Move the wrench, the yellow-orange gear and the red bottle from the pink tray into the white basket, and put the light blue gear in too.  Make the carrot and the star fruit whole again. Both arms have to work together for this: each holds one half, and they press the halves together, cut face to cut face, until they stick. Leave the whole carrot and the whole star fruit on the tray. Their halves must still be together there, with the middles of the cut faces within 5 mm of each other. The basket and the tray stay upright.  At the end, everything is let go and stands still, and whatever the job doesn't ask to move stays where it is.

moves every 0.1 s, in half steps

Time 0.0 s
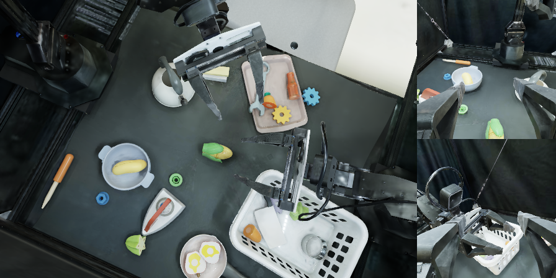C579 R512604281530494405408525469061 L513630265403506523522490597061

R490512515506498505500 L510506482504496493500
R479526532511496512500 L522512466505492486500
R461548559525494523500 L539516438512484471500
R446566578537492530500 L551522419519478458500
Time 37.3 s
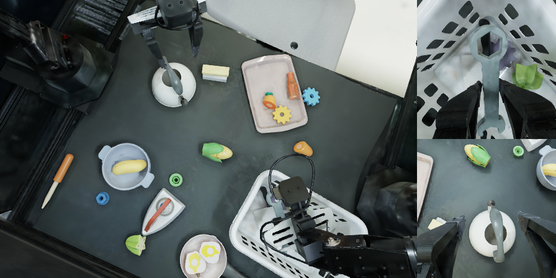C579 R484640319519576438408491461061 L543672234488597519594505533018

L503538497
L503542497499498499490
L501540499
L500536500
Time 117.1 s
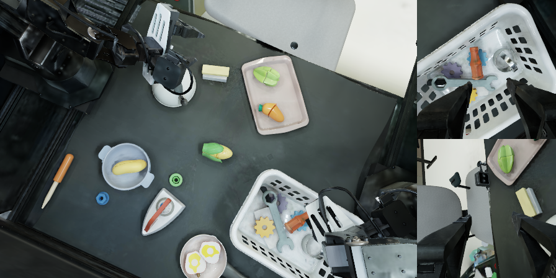C579 R495639327577558527466573440047 L560647229526597502548489413042

L507500498
L506504500
L504504498
L504504498
L504504498
L504504498
L504504498
L506504500
L504504498
L504504498
L504504498
L504504498
L504504498
L503504500
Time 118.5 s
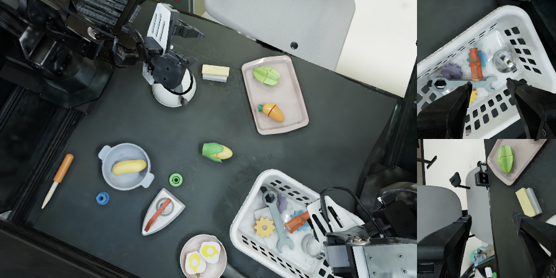C579 R495639327577558527466573440047 L561647229526596502548489413042

L503504500
L501504499
L501504499
L501504501
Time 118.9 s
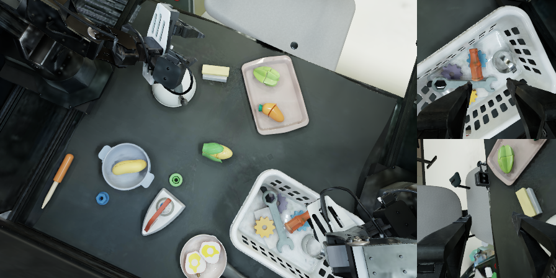C579 R495639327577558527466573440047 L561647229527596502548489413042

L501504499
L501504499
L501504501
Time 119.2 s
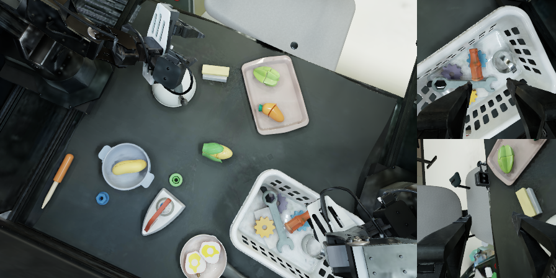C579 R495639327577558527466573440047 L561647229527596502548489413042

done
